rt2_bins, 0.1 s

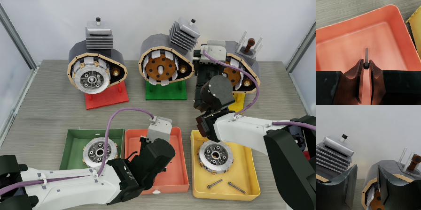R 540 -149 276, 93 -14 34, -18 -98 10, 32. L 312 4 62, 81 -22 -54, -26 -97 -1, 9. Camera 4 0 709, 60 1 -80, 2 -100 0

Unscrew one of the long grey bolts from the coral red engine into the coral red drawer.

0 128 128 128 128 128 128 166 128 128 125 128 128 128 255
